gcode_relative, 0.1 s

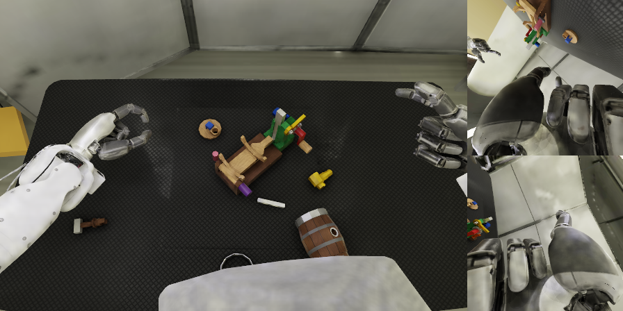R 469 -211 370, 45 89 4, -51 22 83, 93, tips -56 -45 201, -53 -152 200, -18 -77 99, 1 -78 93, 19 -85 82. L 545 252 149, 29 -82 -49, 95 32 2, 21, tips -45 83 195, -43 111 195, -21 74 101, -1 77 95, 18 83 84. Camera 176 52 786, 42 0 -91, 1 -100 0

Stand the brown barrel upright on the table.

T1 G91 G1 X-1.3 Y2.5 Z-3.7 A0.8 B0.9 C0.4 S94.9
T2 G91 G1 X0.0 Y0.0 Z0.0 A0.0 B0.0 C0.0 S24.3
